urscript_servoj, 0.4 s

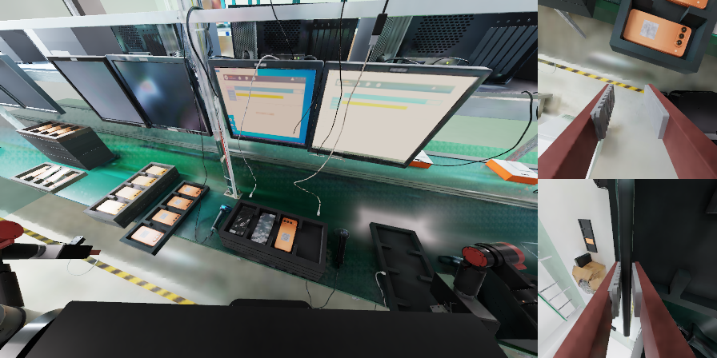R joints 96 -32 -95 -95 56 121 -73, 149 -577 100, -44 -9 -89, 89 -21 -41, 9. L joints -89 -61 43 -100 -36 103 33, 339 739 149, 35 1 -94, 3 -100 0, 30. Torso joints 651. Base. Head 0 41. Camera 108 -3 789, 73 2 -68, 3 -100 -1
servoj([1.6689, -0.5649, -1.6517, -1.6585, 0.9736, 2.1092, -1.2735]) # right
rq_move(223) # right
servoj([-1.5576, -1.0562, 0.7420, -1.7448, -0.6252, 1.8040, 0.5739]) # left
rq_move(146) # left
set_torso([0.651])
set_base([0.000, 0.000, 0.0000])
set_head([0.0003, 0.7203])

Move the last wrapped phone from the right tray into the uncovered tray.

servoj([1.6913, -0.5484, -1.6284, -1.6869, 1.0018, 2.1640, -1.2611]) # right
rq_move(255) # right
set_base([0.000, 0.000, 0.0004])
set_head([-0.0001, 0.7190])
